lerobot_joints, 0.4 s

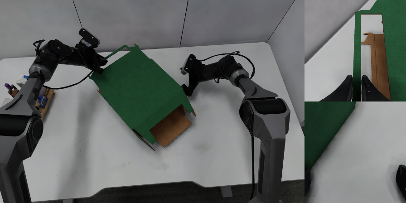R joints 2 141 -102 55 50 -101, 521 -154 18, 27 65 -71, 92 -38 0, 98. L joints -4 131 -112 -37 50 63, 551 140 128, 40 -52 -76, -79 -62 1, 9. Camera 12 -15 845, 45 -2 -89, -5 -100 0
{"right_j1.pos": 1.9, "right_j2.pos": 141.0, "right_j3.pos": -102.4, "right_j4.pos": 54.5, "right_j5.pos": 49.8, "right_j6.pos": -100.9, "right_grip.pos": 99, "left_j1.pos": -3.7, "left_j2.pos": 131.2, "left_j3.pos": -112.3, "left_j4.pos": -37.2, "left_j5.pos": 50.4, "left_j6.pos": 63.3, "left_grip.pos": 9}

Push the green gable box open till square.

{"right_j1.pos": 2.2, "right_j2.pos": 141.1, "right_j3.pos": -102.6, "right_j4.pos": 54.2, "right_j5.pos": 50.7, "right_j6.pos": -100.9, "right_grip.pos": 100, "left_j1.pos": -5.5, "left_j2.pos": 134.4, "left_j3.pos": -117.2, "left_j4.pos": -35.5, "left_j5.pos": 50.5, "left_j6.pos": 59.7, "left_grip.pos": 0}
